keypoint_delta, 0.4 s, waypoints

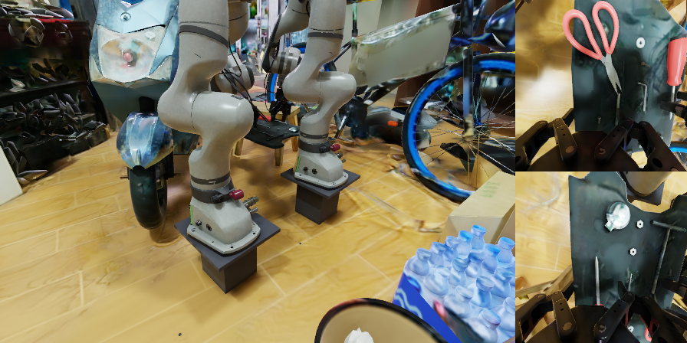R 102 428 1324, -18 97 -19, -65 -26 -71, 88. L -43 429 1184, 21 96 17, 72 -28 63, 88. Camera 727, 0 47 88, 100 0 0

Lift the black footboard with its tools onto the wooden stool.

R498428549490500490519496481 L544418540486496520508500500
